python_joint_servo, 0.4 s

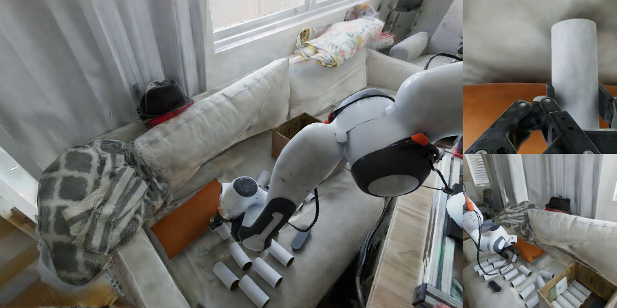R joints 29 98 -8 -64 12 183 22, 638 242 228, 37 6 -93, 6 99 9, 44. Camera 275 543 1071, 47 -54 -70, -79 -61 -6
arm.servo_j([0.499, 1.719, -0.139, -1.113, 0.217, 3.195, 0.387])
arm.gripper.move(0.044)

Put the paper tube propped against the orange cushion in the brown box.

arm.servo_j([0.406, 1.336, -0.054, -1.627, 0.201, 3.305, 0.343])
arm.gripper.move(0.004)
